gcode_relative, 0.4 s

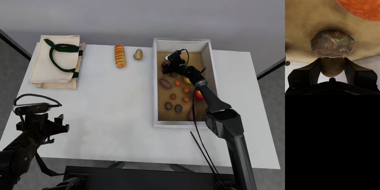R 640 -69 23, 62 43 -66, -57 82 0, 46. L 245 376 244, 59 19 -78, -4 98 21, 45. Camera 160 47 758, 35 2 -94, 6 -100 0

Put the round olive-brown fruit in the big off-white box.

T1 G91 G1 X-0.3 Y0.0 Z-0.1 A0.2 B0.3 C0.0 S65.1
T2 G91 G1 X0.0 Y0.0 Z0.0 A0.0 B0.0 C0.0 S46.0
